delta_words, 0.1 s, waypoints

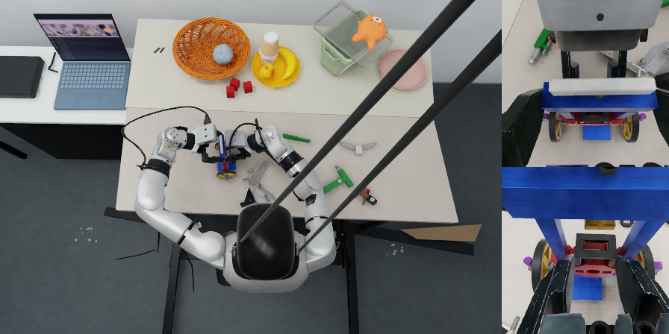R -68 953 357, -76 64 -10, -12 1 99, 31. L -84 893 355, 78 62 8, 10 0 -99, 76. Camera 1046, 1 95 31, 100 -1 0

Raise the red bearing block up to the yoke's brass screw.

R left 1 tipaway 0 close 31 L left 3 down 2 tipaway 1 cw 1 tipright 1 close 41
